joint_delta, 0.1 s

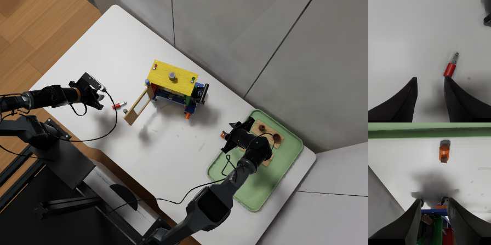R joints -7 127 -100 35 66 70, 473 -241 118, 13 53 -84, -99 4 -13, 35. L joints -16 75 -24 16 17 -31, 250 255 116, 45 -6 -89, 0 -100 7, 35. Camera 204 -239 1191, 16 14 -98, 64 -77 0

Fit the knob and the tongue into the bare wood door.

R473519522489485447501 L487504525628447460501
